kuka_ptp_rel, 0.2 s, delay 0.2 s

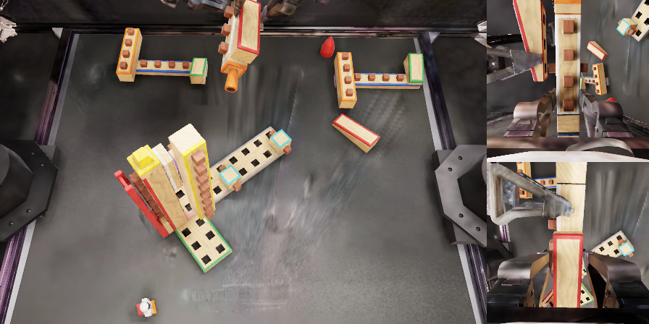R joints -18 11 -23 -4 79 76, 171 -3 311, 17 37 -91, -3 -93 -38, 31. L joints 45 5 11 -67 53 3, 226 15 281, -23 -87 -44, 18 41 -89, 31. Camera -254 2 729, 41 0 -91, 1 -100 0

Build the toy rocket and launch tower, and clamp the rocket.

R: PTP_REL {A1 0.00, A2 -0.01, A3 0.17, A4 0.00, A5 -0.14, A6 0.01}
R: GRIP(0.0)
L: GRIP(0.0)
